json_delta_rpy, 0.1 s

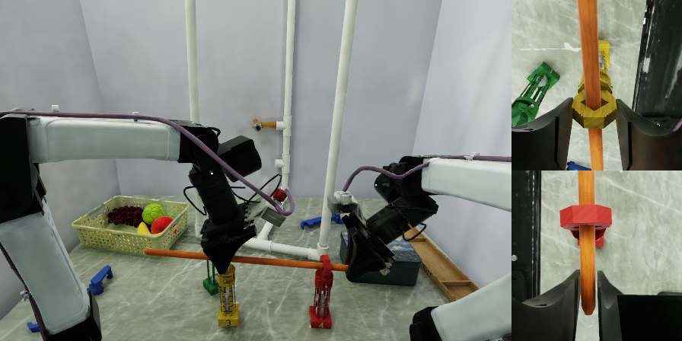R 147 -187 135, -1 72 -69, 100 2 1, 12. L 137 62 162, -2 -34 -94, -100 -1 2, 38. Camera -321 -11 520, 94 3 -35, 3 -100 0

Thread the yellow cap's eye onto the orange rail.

{"right": {"grip": 0.00}, "left": {"position": {"x": 0.2, "y": -4.2, "z": -0.6}, "rotation": {"roll": 0.1, "pitch": -0.2, "yaw": -0.1}, "grip": 0.00}}
